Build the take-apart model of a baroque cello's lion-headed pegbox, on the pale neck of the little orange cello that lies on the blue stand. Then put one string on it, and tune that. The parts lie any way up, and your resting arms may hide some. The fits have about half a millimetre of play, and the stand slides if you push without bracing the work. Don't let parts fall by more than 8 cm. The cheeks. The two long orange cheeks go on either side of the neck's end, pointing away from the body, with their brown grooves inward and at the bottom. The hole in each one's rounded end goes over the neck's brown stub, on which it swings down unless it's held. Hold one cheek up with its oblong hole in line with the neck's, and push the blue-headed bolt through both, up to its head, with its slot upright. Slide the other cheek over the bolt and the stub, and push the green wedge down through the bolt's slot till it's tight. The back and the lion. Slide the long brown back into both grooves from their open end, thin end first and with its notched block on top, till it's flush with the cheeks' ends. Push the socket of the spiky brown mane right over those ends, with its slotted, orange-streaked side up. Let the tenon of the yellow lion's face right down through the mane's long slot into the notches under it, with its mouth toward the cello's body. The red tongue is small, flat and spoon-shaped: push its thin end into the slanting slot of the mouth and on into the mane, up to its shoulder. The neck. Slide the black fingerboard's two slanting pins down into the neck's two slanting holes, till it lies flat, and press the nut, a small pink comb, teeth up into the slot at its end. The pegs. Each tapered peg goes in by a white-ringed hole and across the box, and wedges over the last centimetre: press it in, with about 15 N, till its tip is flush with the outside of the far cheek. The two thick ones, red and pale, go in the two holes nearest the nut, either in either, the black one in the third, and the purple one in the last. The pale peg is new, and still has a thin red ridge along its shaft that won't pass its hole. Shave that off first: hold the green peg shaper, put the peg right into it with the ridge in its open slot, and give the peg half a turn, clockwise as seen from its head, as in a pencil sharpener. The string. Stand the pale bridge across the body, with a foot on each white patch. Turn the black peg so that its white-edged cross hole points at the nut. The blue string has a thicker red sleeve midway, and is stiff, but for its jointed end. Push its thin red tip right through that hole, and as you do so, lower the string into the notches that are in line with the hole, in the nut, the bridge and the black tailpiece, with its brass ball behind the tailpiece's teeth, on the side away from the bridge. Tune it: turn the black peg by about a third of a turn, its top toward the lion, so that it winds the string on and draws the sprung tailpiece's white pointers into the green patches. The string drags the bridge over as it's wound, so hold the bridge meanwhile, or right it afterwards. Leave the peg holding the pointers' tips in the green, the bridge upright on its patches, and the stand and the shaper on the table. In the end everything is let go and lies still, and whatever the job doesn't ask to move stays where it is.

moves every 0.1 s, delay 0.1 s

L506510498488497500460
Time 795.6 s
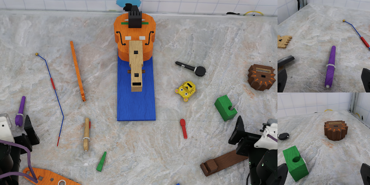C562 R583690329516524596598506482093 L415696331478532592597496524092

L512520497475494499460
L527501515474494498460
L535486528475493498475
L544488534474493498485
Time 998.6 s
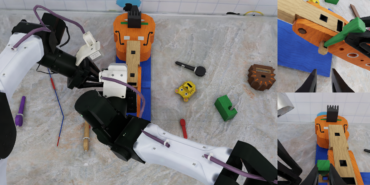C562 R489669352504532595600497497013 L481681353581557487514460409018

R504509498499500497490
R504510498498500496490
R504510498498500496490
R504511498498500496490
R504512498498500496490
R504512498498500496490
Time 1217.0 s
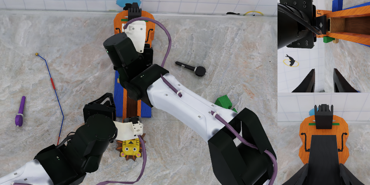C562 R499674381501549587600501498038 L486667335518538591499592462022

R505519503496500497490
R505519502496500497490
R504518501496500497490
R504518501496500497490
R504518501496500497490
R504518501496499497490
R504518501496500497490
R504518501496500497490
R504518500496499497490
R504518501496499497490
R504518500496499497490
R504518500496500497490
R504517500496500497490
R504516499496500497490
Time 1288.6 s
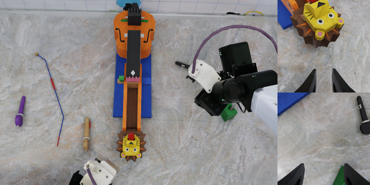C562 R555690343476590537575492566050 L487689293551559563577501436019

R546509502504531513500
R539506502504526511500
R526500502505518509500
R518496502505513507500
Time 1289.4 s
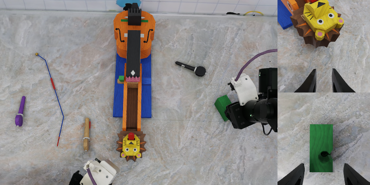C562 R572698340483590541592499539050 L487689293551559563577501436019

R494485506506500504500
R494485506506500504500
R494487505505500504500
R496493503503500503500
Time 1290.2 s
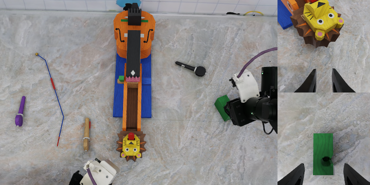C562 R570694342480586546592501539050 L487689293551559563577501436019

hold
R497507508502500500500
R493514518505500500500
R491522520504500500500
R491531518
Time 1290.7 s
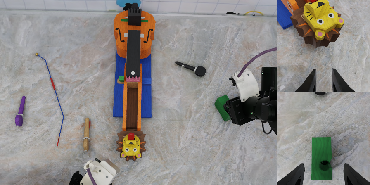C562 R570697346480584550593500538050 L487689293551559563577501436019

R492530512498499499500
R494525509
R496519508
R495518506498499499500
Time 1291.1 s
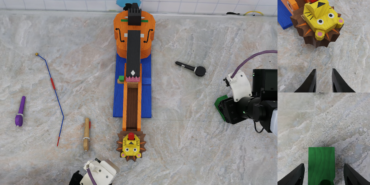C562 R568702348479584549592501538050 L487689293551559563577501436019

R496516503497499498500
R497514501497500498500
R497511501
R498509502
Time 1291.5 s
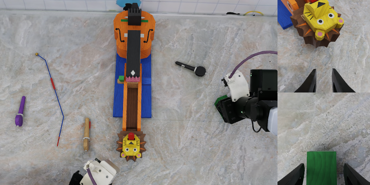C562 R568704348478585549592501539050 L487689293551559563577501436019

R498510501498500498500
R499510500497500498500
R500509500498500498500
R501505501
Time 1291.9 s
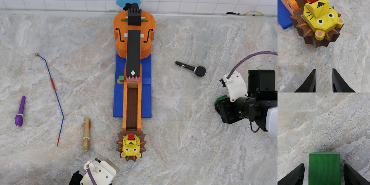C562 R567706348479586547592502539050 L487689293551559563577501436019

R502501502
R501499502
R501499502
R500499502
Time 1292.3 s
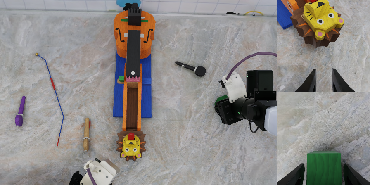C562 R567707348480586547592501539050 L487689293551559563577501436019

R500499502
R500498502
R499498502
R499498502
R499498502
R500498502
R500498502
R500498501
hold
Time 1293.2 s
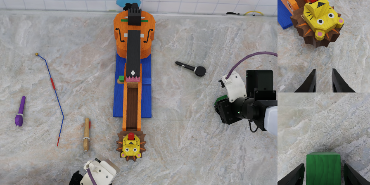C562 R567706348480586547592500539050 L487689293551559563577501436019

hold
hold
R501500500500500500460
R503500500500500500460
R503500500500500500468
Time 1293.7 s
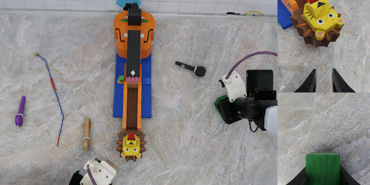C562 R567706348480586547592500539031 L487689293551559563577501436019

R502500500500500500469
R501489495497500500469
R501478490495500500490
R502468494497500500490
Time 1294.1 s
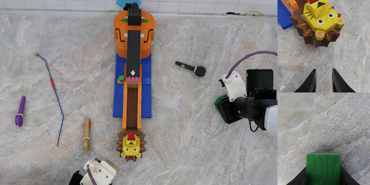C562 R567704349480587546592501539031 L487689293551559563577501436019

R502462497501500500490
R501469496
R501480494
R501490491
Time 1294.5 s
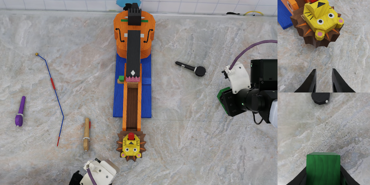C562 R567697350480585548592500539031 L487689293551559563577501436019

R501494491
R501493493
R501492494
R500492495
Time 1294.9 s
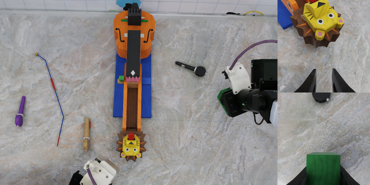C562 R567697349480586547592501539031 L487689293551559563577501436019

R500494497
R500497498
hold
hold
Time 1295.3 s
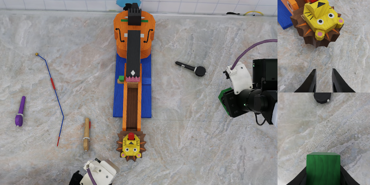C562 R567695348480586547592500539031 L487689293551559563577501436019

hold
hold
R481491500507493505490 L492498498490501503540
R463481500513486509490 L484497496481502506540
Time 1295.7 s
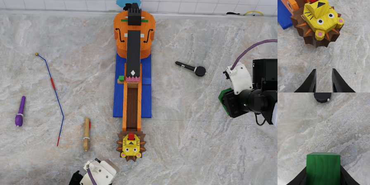C562 R567695348480586547592500539031 L486690294550560562577501437038

R442470494520479513490 L478476503474500502533
R427463490524474516490 L477459506470499498513
R420460486526472517490 L475449510468497496507
R421457486527472518490 L475448509467497495500
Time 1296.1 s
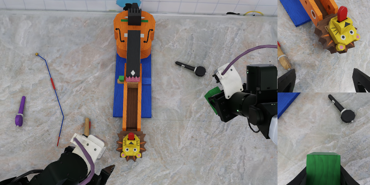C562 R550685344460573556582502557031 L478674303547570554584484448071

R423455486528472518490 L476453508467498496500
R424453485528472519490 L477457507467498496500
R424451483529472519490 L481463506471499496500
R424449481529472519490 L484464506476499495500
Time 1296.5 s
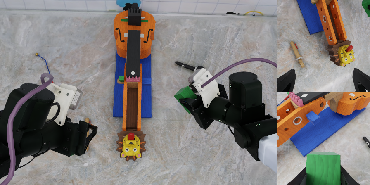C562 R527674338435551556563496578031 L470654316546578543588467465071

R425449479530472520490 L490475502482500496500
R426449477530472521490 L493481502486501497500
R426457475528472521490 L498492497491503498500
R426466473527471519490 L501497496494503498500
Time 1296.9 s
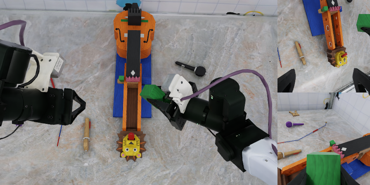C562 R504660332414524544540481589031 L466645321547580537588461473071

R428471473525472518490 L503502493495504499500
R431469475526472519490 L504502494496503499500
R439470480524476518490 L504501495497503499500
R447476482522479516490 L504501496497503499500
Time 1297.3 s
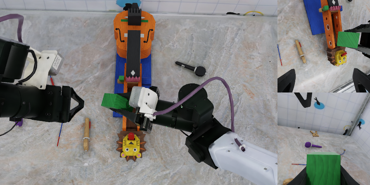C562 R481656325402505519516467593031 L465645320547581536588461473071

R461486486516485512490 L504500496497503499500
R470494490511489509490 L504501496497503499500
R483498493507493506490 L504500496497503499500
R490499496505496504490 L503500497498503499500
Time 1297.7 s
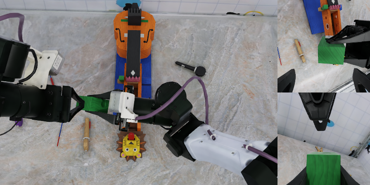C562 R473655323400497509510460591031 L466645320547581534588460473071

R494499497504497503490 L502500498
R495500497503498503490
R495501498503498503490
R495502498503498503490
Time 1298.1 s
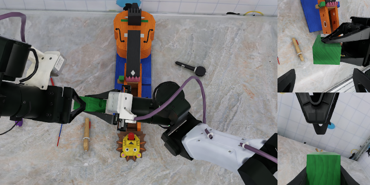C562 R473654322400496508509459591031 L467645319549581532587459471071

R495502498502498502490
R497501498
R499498499
R500498500
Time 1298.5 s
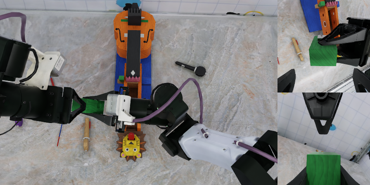C562 R471654322400494506508457590031 L467645319549581532587459471071

hold
hold
R500502501
R500502501
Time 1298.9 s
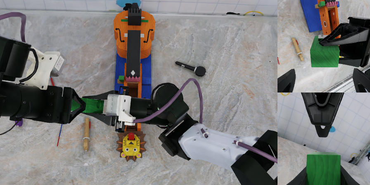C562 R471654322400494506508457590031 L466645319549581532587459471071

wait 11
L507506506501500499500
L514512513503500499500
L516517514
L515522512501500499500
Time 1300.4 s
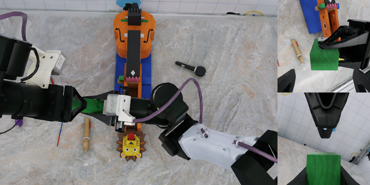C562 R471654322400494506508457590031 L468647321550581533586459470071

L512520508500499500500
L510518505499499501500
L508512503
L505509503
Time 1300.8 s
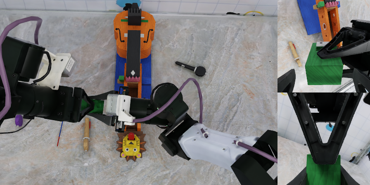C562 R471655322400494506508457590031 L471651323550581531586459470071

L503507502
L503507502
L503507501
L503507501
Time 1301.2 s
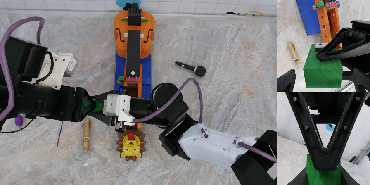C562 R471655322400494506508457590031 L471652323550581531586459470071

L502506501
L501503501
hold
hold
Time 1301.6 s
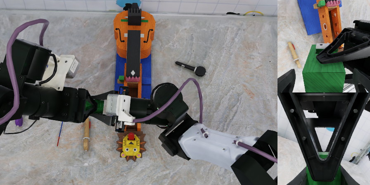C562 R471655322400494506508457590031 L472653323549581532587459471071

hold
L500500500500500500460
L500500499500500500460
L500500499500500500460
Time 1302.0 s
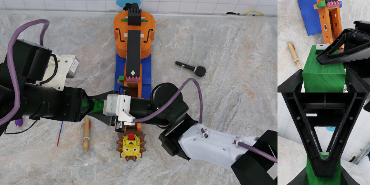C562 R471655322400494506508457590031 L472653323548581532587460471042

L500500499500501499460
L500500499500501499460
L500500499500501499460
hold
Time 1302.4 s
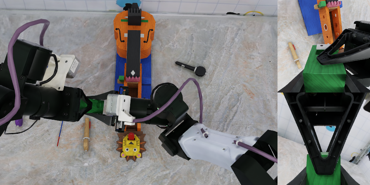C562 R471655322400495506508457590031 L472654323549581532587459471042

hold
hold
hold
L501499499
L501499499
L501499499
L501499499
L501499498
L501499498
L501499499
L501498499
L501498499
L501498499
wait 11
R500499499500500500514 L500499500
R500499499500500500511 L498499500500500500490
R500499499500500500510
L496500502500496501490
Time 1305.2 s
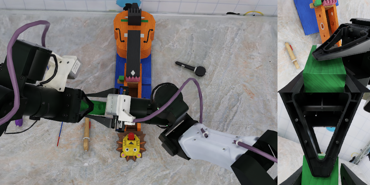C562 R471654322400494506508457590042 L473653322552580529584458466042

R514502498500499500500 L494501504500494502490
R529502497501499500500 L493501505500493502490
R542506502499503499500 L493501504500493502490
R551508507497507498500 L493501504500493503490
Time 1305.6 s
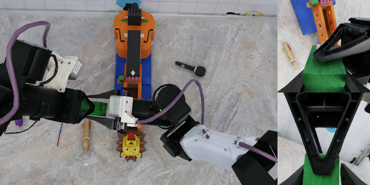C562 R478655321400494507509458590042 L473653322552580530584458467042

R536510510489520497500 L476507495497489509490
R519515509482530495500 L460512485495486515490
R507518506476539494500 L441515474493483521490
R502526503472544492500 L429518467492480524490
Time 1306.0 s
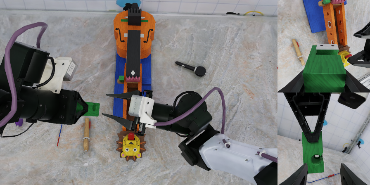C562 R482654321403495526526466590042 L466654320541585533591465476042

R504536502470547490500 L431520467491481522490
R510542505469549489500 L439520470491483520490
R514549505469549488500 L454517477492487516490
R516549503470549488500 L465515483494490512490
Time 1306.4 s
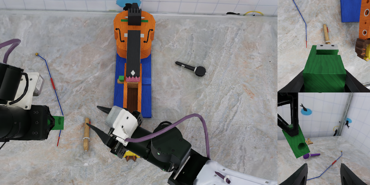C562 R476659315418512557555487582042 L448656312520592535598482493042

R515545501473548489489 L479511489495494508490
R514545499475548490489 L487509493496496504490
R514560497475547488494 L493507496497497503490
R517574493475546485500 L494507497497498502490
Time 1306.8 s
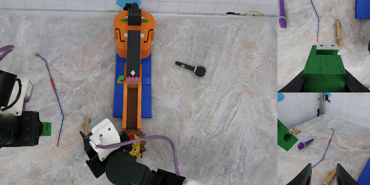C562 R471665311444531577582505558031 L444657310515593534599486497042

R518579491476543484500 L494507497497498502490
R518578490478541484500 L494507497497498502490
R517571492482534485500 L494507497497498502490
R516565493486529485500 L495506497497499502490
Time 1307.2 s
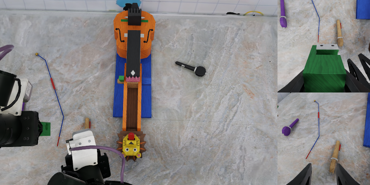C562 R464684307473554580596512525031 L443658310514593534599486498042

R517551496491520486500 L497504497
R513538499495514487500 L498503498
R518525501499508487500 L499502499
R519517502500505488500
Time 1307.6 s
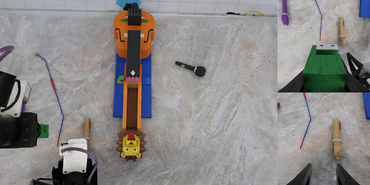C562 R461694306485562577599512510031 L443659309512594532599487499042

R521514501501503488500
R520513501502503487500
R519513502502502487500
R519512502502502487500
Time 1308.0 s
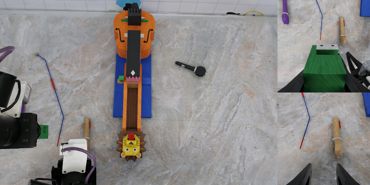C562 R462695306486562577599512508031 L443659309512594532599487499042

R517511502502502488500
R514508501501501491500
R509504501501501494500
R505500501
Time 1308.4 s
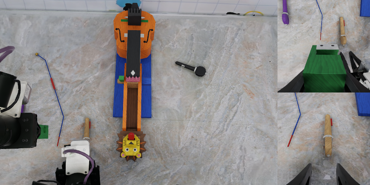C562 R466698306493562578600502507031 L443659309512594532599487499042

R502500500
hold
hold
hold
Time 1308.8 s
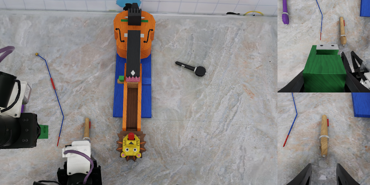C562 R466698307494562578600501507031 L443659309512594532599487499042

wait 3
R497505510501500502500
R494511520501500503500
R495517526
R497519529
R500516527
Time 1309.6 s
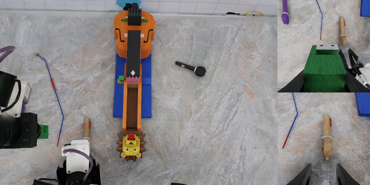C562 R465702311494561579600502506031 L443659309512594532599487499042

R501514521500499501500
R501515514
R502517511499499498500
R504515509
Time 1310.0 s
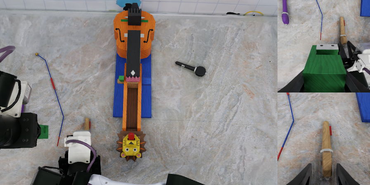C562 R465704315495560580600502505031 L443659309512594532599487499042

R504511508
R502506507
R501504506
R501504506
